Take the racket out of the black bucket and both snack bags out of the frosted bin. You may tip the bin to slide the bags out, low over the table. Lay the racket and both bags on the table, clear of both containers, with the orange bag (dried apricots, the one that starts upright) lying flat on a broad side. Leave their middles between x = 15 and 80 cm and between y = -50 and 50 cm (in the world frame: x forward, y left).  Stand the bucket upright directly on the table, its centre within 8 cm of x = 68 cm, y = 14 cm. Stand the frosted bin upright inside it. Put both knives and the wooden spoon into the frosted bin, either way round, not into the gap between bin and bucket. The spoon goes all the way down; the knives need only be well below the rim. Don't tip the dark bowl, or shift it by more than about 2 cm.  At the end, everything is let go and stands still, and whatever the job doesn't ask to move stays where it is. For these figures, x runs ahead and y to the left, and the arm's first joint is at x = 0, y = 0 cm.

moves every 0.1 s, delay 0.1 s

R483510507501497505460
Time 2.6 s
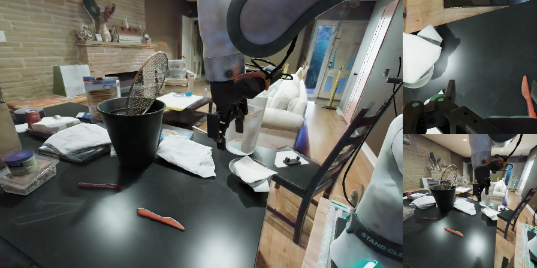C524 R523560366521598507439518423090e613456316

R466521513502495510460
R444536522504491516462
R431547528505488519472
R424553532505486520481
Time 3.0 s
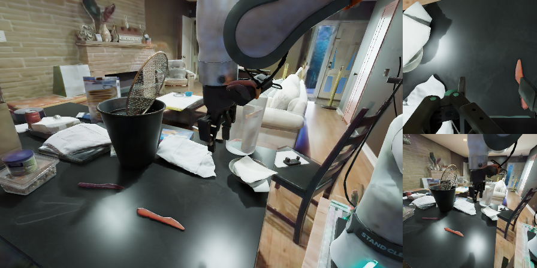C524 R509566371505599512442513420057e607455320

R420556534505485521491
R419556536505485521500
R417556537506486521500
R416554538506486521500
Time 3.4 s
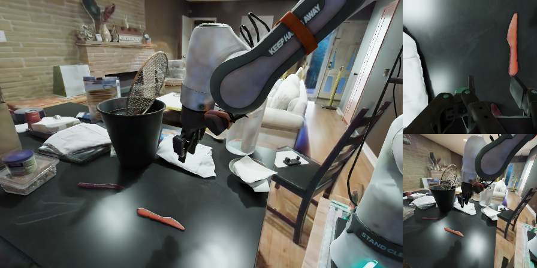C524 R487582379480597517452506412047e591457333

R413553538505487522500
R412553537504488522500
R412554536504488522500
R412553533504488521500
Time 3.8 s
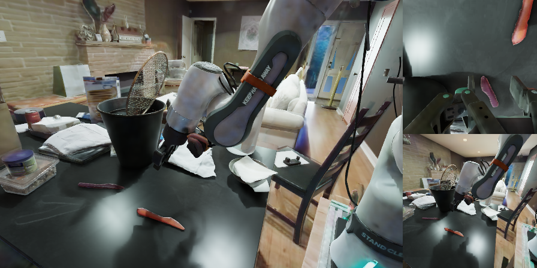C524 R465596389457588518463501407047e570467350

R413552531505488521500
R423544526505489518500
R434536524506490515500
R454522517505493510500
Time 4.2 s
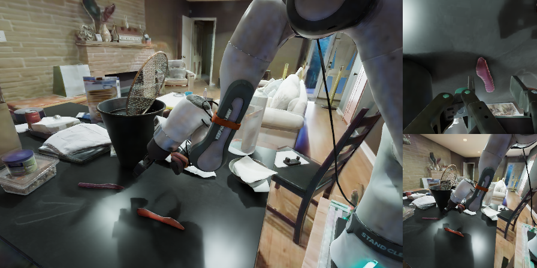C524 R445610396440579516472498404047e552483359

R470509513504495506500
R482499508504497504500
R488493506503497503500
R492493504503498502500
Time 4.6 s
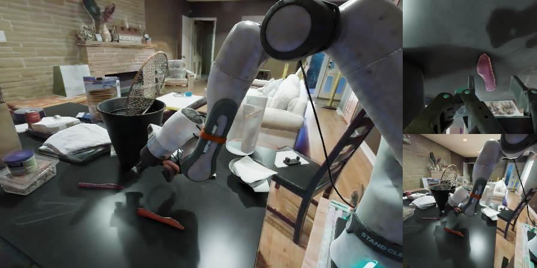C524 R439614398436576515474498403047e546492362

R494494504503498501500
R497497503
R498499502
hold
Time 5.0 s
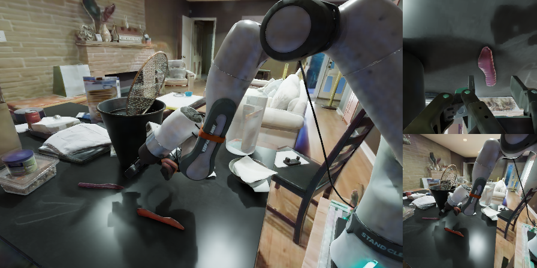C524 R438612399435575516476500403047e546492362

hold
hold
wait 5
R489508502
R477517504
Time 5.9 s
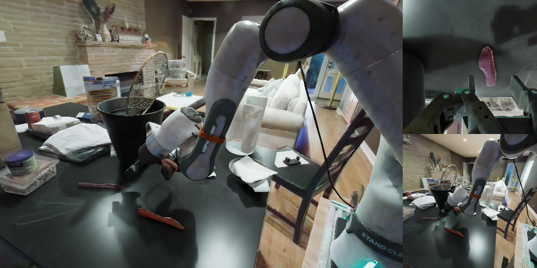C524 R437612400435574516476501403047e545494362

R466526507
R458533508
R463535507
R470533507
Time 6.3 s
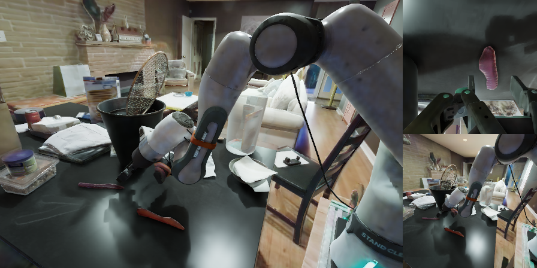C524 R429619401435574516477501403047e541501363

R482530507
R489526507
R493521505
R495516505
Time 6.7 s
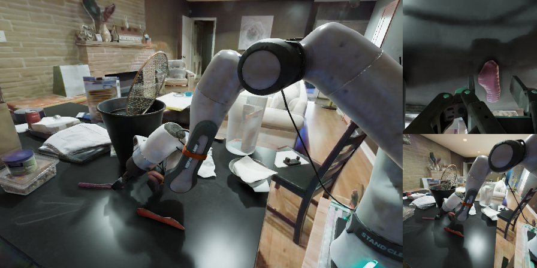C524 R425628401435575516478501402047e538509365

R496510504
R497504504
R498502504
R499502503
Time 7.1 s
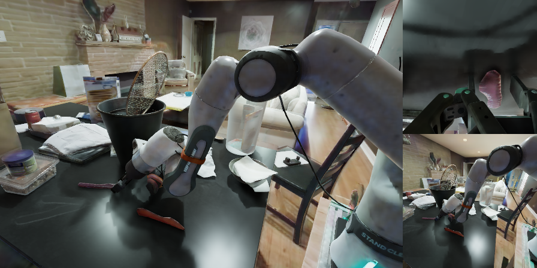C524 R424630402435574516478501402047e537512365

R500502503
R500502503
R500502502
R500502500
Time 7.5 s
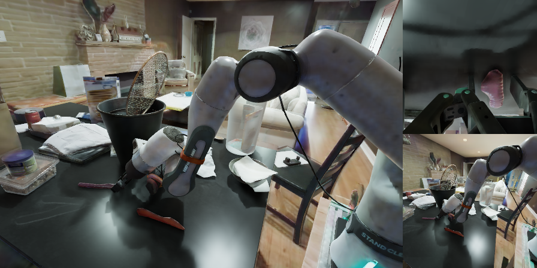C524 R424630402435574516477501403047e537512365

R500502500
R501502500
R501502500
R501502500
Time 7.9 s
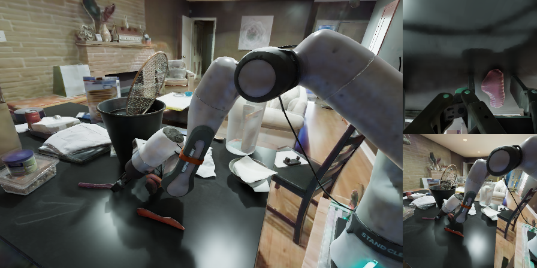C524 R424630402435574516476500403047e537512366

R501502500
R501502500
R502502500
R502502500
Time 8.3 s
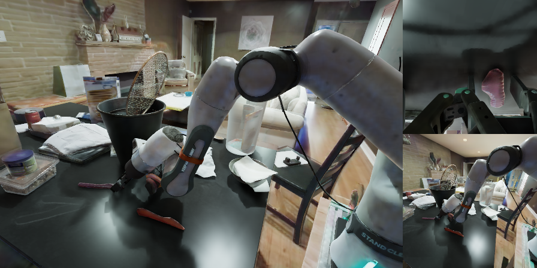C524 R424630402435574516476500403047e537512366

R502502500499499500460
R502502500499499500460
R502502499500499500460
R502503497500499499465
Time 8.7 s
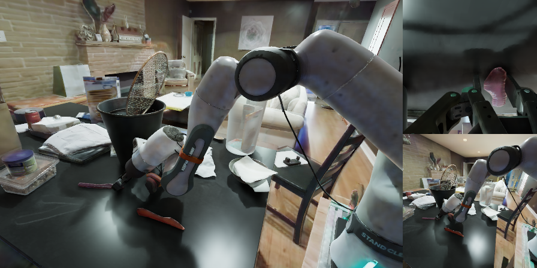C524 R424629404435574516476500403026e538512367

R501504493500499499475
R501504492500499499477
R501504492500499499477
R501504492500499499477
R501504493
R501504493
R501504493
R501504493
R501504493
R501504493
R502504494
R502504494
R502504494
R502504494
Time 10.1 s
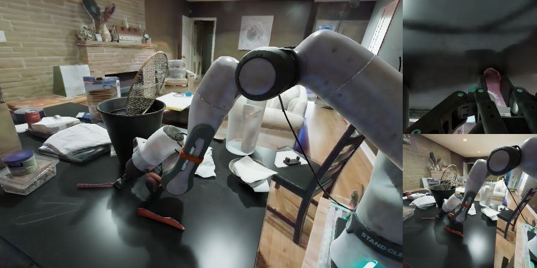C524 R424629404435574516476500403023e538512366

R502504494
R502504494
R499491491500501499490
R497479488500502499490
R486478476499509500490
R476478467499516500490
R467478458500522500490
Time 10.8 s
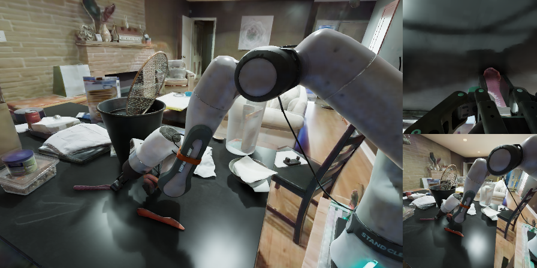C524 R421629399437575519472500404023e535512358

R460478450500524501490
R457478449500525502490
R454479455501525504490
R461486475502519506490
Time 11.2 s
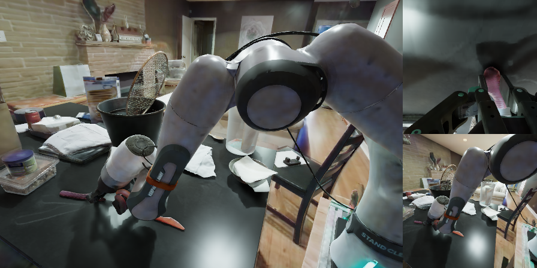C524 R412628381447578532451501413022e528514333

R467493490502514507490
R476501506502508507490
R483504516502506506490
R487501517501504505490
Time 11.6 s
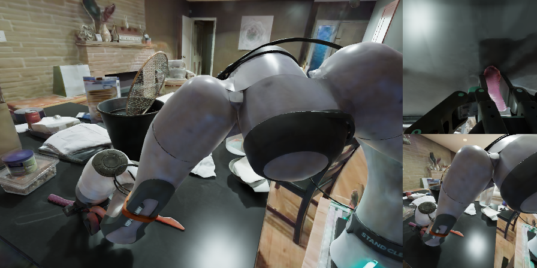C524 R406629376448576538443502418022e526519319

R500500500500500500490
hold
hold
hold
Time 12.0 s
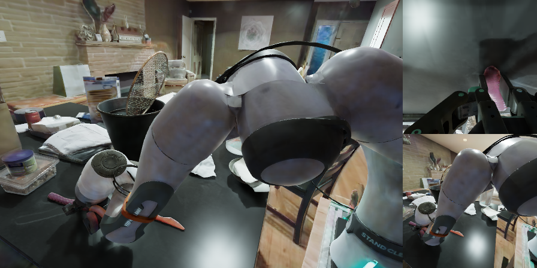C524 R406629376448576538443503418022e526521319

R501500499500500500538
R501500499500500500538
R504485498500499500538
R507469495500499500529
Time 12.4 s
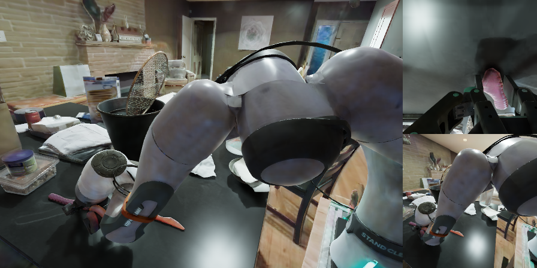C524 R406630376448576539443503418040e526519319

R514445496504491497519
R521421497507484494510
R529400501510476492500
R536389503511471490500
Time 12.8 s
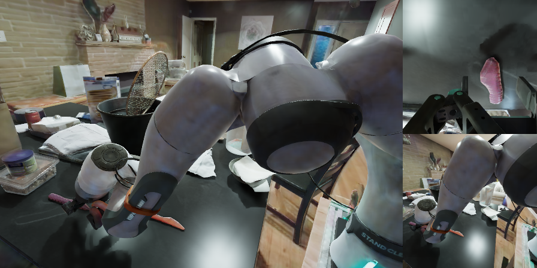C524 R408619375448576538455513412060e530510321

R543387503512468488500
R547389502512465487500
R549389500513464486500
R550390498514462486500
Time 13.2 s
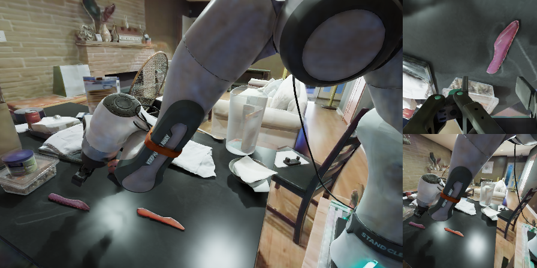C524 R416592378447579532489530405060e542486330

R550389500515462487500
R550390502516461487500
R552394511516463487500
R552398519515465488500
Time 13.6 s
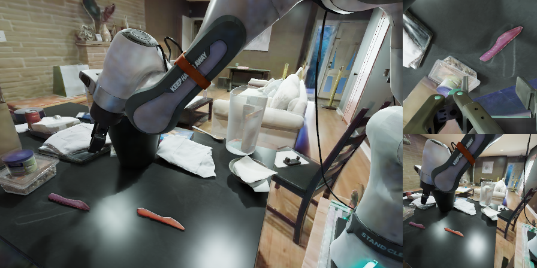C524 R426564380450583524530543415060e562469339

R552405529514469489500
R551411537514472489500
R550418546513475490500
R546421552512478491500
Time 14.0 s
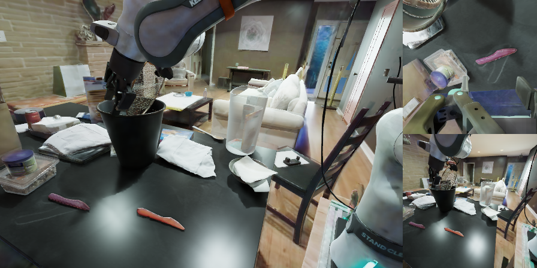C524 R440540390456587521561547436060e578460339

R542425559511480492500
R539428564510482492500
R538431568509484493500
R536433570509485493500
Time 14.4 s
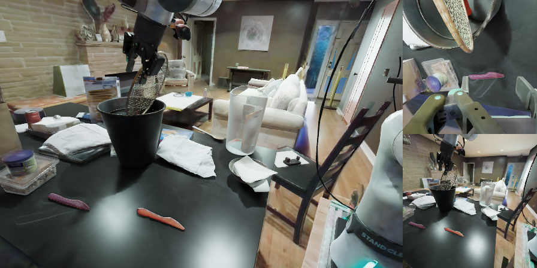C524 R454522408462590522578544455060e585458339

R534435570509486494500
R532436568509486494500
R524445557507489496500
R516454547505491497500
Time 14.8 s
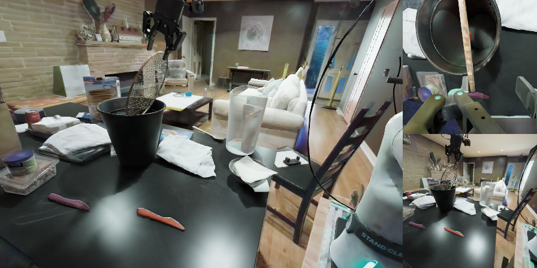C524 R466507427468591526587539471060e586458342

R505468530503494500500
R497478518501497502500
R494484510500499503500
R495486507500500504500
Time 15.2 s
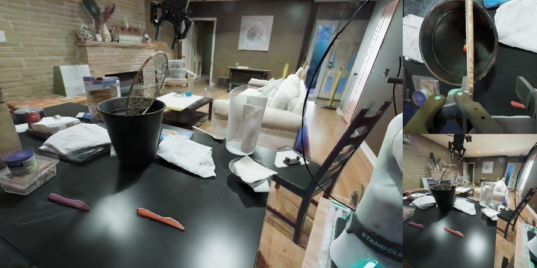C524 R468503433470592526590536476060e584459344

R496485506500501504500
R497484505500501504500
R499486505500501504500
R500491504
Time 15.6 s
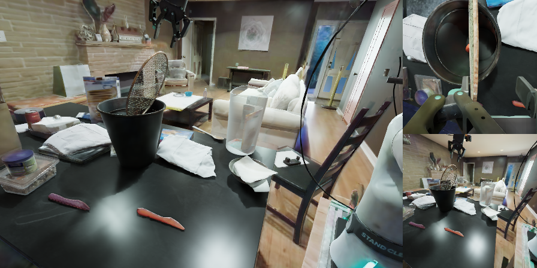C524 R467500434468591526589538476060e584459345

R501496503
hold
hold
hold
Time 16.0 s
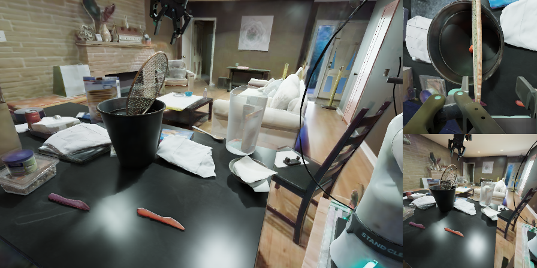C524 R467499435467591526589539476060e583460345

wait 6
R495509507500499500500
R490517514500498500500
R485527519
R481534522
R481534520
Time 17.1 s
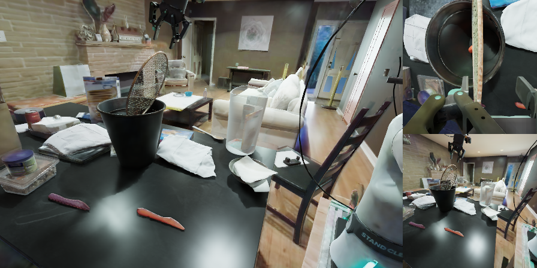C524 R465505438467591525589539477060e581461347

R483531516
R488518510
R493507505
R496498502
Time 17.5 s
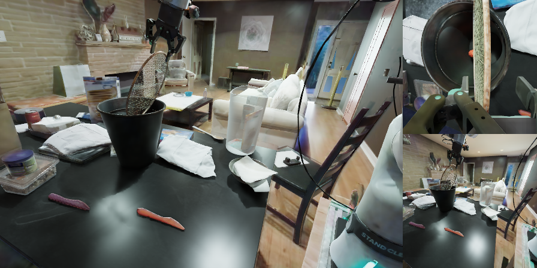C524 R461514442468591525589538477060e577463350

R498494501
R498494501
R498494501
R499495500
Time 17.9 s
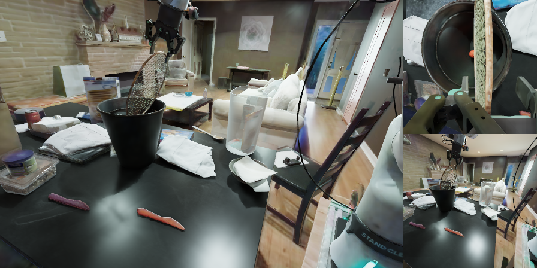C524 R461514442467591526589539477060e577463351

R499497500
hold
hold
hold
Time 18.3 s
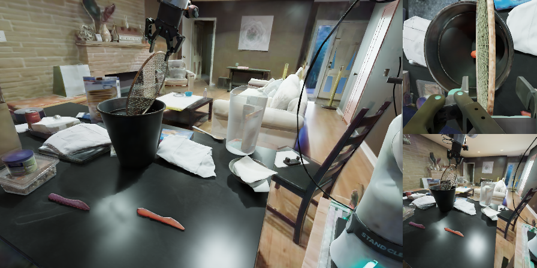C524 R461513442466591526589539477060e577463351

hold
R500500499500499500460
R500500499500499500460
R500500500500499500460
R501500500500500500460
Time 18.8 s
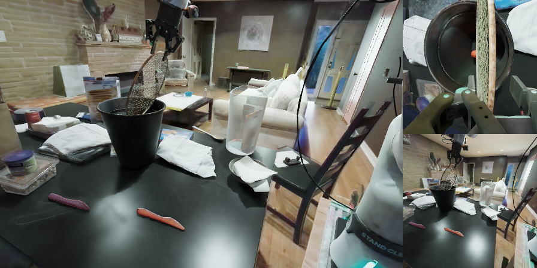C524 R461513442466591526589539478037e577463351

R501500500500500500463
R500500499500500500472
R500500499500500500482
R500500499500500500492
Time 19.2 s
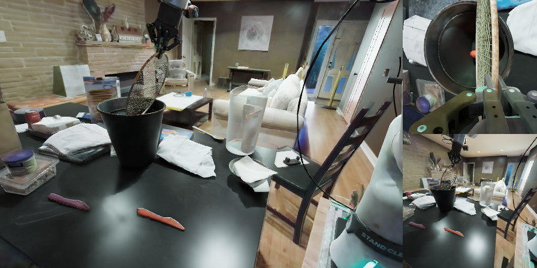C524 R461513442466591526589539478008e577463350

R500500499500500500492
R500500499500500500492
hold
hold
hold
hold
R501500500
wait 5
R505483497
R509466495500502501492
R514440489500505501492
R517420483500508501492
R515409475500513501492
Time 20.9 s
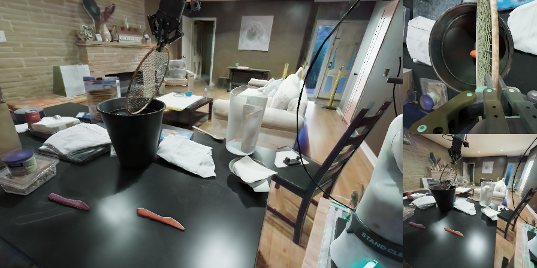C524 R463501440465590526588541477008e579462349

R511407470501517500492
R506415460502522500492
R502424452502526501492
R500442440504528505492
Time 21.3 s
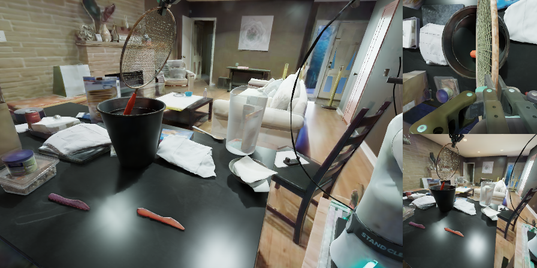C524 R467474427468589532582543463008e582460344

R502455432506529508492
R507469424508529512492
R513478419509529513492
R519491416510525515492
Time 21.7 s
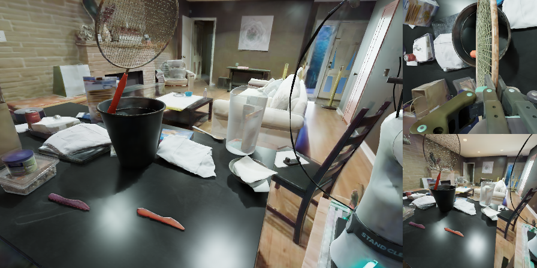C524 R464461403469584544566553447008e588457336

R522499417512522516492
R523515423513515516492
R524528430514509515492
R524542442514501514492
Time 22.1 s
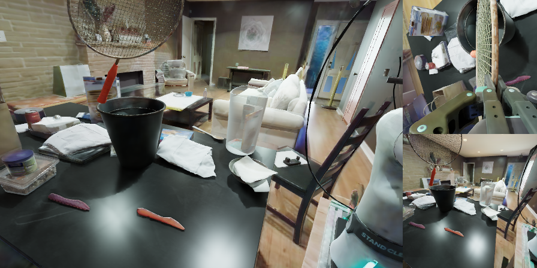C524 R467461375465574557549567444008e603455325

R525552452514495512492
R525560461514489510492
R526564466514485509492
R524570466513483509492
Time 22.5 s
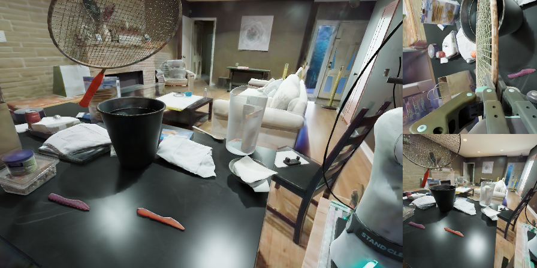C524 R470478358452563561548577458008e619456318

R523573464513481509492
R519576461512483509492
R515577460510484509492
R508577460508487509492
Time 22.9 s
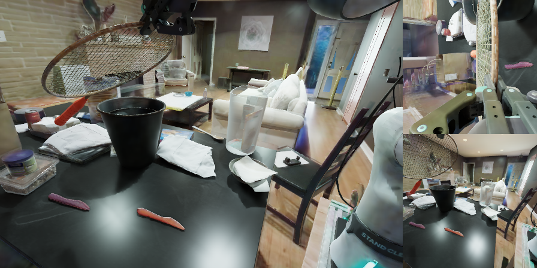C524 R474502345437553557550584478008e631460312

R501575463506490509492
R493573467503494510492
R486572468501497510492
R477571468498500511492
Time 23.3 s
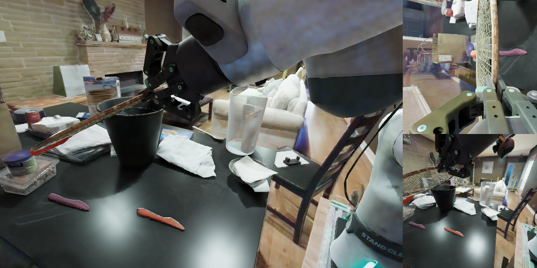C524 R475528334428544554545588488008e628462304

R470571467495501511492
R465565467494502511492
R461556467493502511492
R459545468492501510492
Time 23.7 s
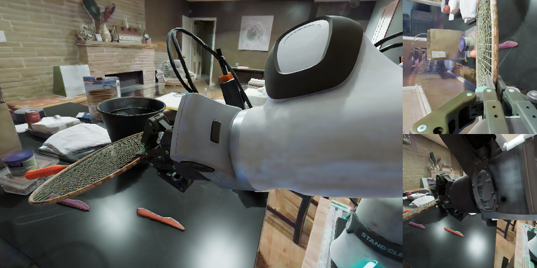C524 R473553326427539556539591487008e613460300

R458539469491501510492
R461532474491501509492
R463529476491501508492
R468518482491501506492
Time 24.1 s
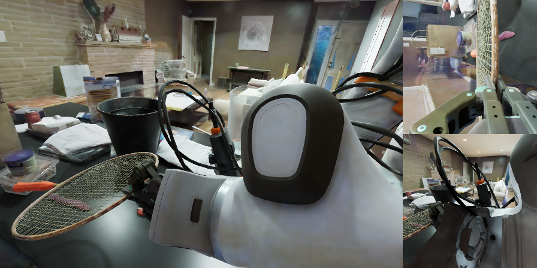C524 R468565320425535556533593486008e594457313

R473509487491501504492
R477501491492501504492
R479492494495500505492
R481486494498499506492
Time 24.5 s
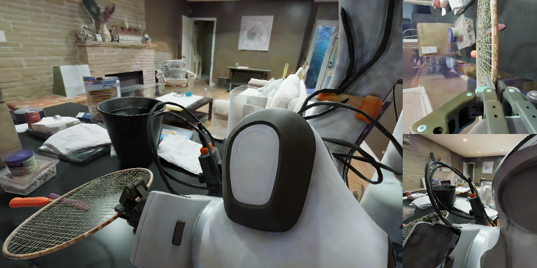C524 R465571318426540555534592480008e582458326

R483485495499499506492
R486487496499500505492
R491493498499500503492
R496498499
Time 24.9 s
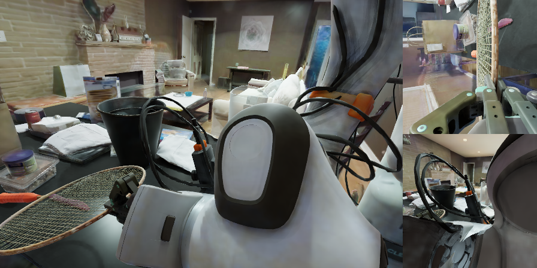C524 R461567317424536554530593480008e581458327

hold
R501502500
R502501500
R501501501
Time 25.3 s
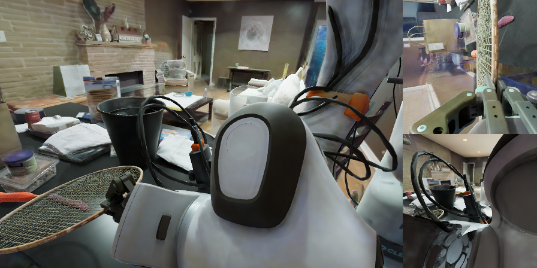C524 R460567317424536554529593479008e580459329

R501500501
hold
R502514500
R503528500500501500492
R504544500
R505557499498502498492
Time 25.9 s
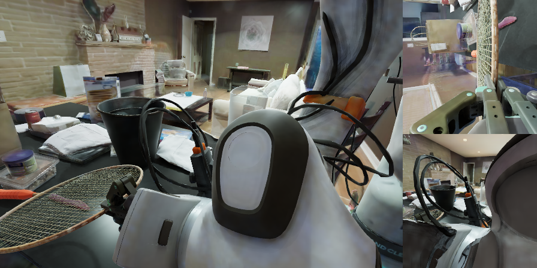C524 R461570317423533555527594481008e575461332

R507565496497502496492
R509569493495501494492
R511570490494501491492
R511569489493501490492
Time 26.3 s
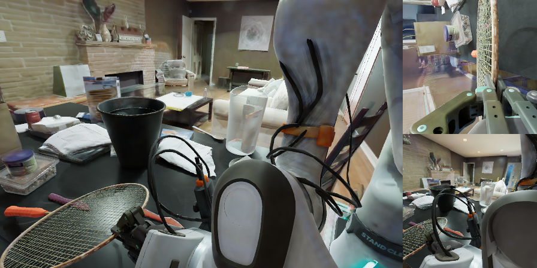C524 R464587316425537554530593478008e561469340

R510569489493501489492
R510571489492501488492
R511573490492501487491
R511574491491501487490
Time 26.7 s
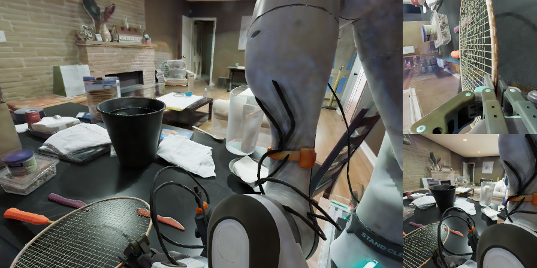C524 R466602314427545552536589473011e551478344

R509567493492501488489
R508559494493501489488
R507552494493501489487
R506548494494500490486
